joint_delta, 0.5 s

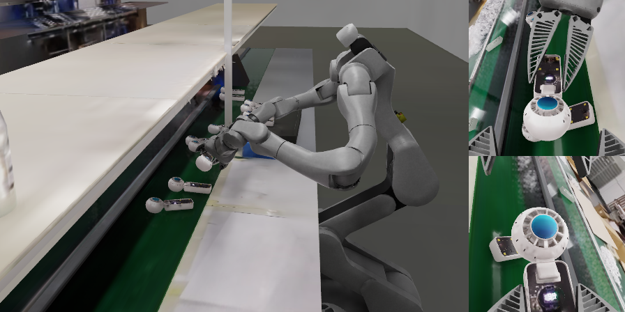R joints -52 -65 -25 -129 -1 -10 18, 522 -40 145, 62 67 -40, 66 -18 73, 47. L joints 57 60 -2 -127 -6 6 -53, 488 90 194, 42 -72 -55, -79 1 -62, 98. Camera 175 1777 828, 12 -93 -34, -99 -13 0

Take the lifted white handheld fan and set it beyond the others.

R501500500498499498501494 L434482588518527517509501
